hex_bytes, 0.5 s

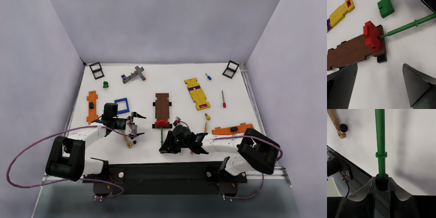R -9 921 306, -67 70 24, 72 69 2, 19. L -114 864 416, 95 30 6, -9 46 -88, 78. Camera 961, -1 86 51, 100 1 0

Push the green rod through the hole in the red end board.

8667EE81C7F37F67FCFFF80080080080080080028D
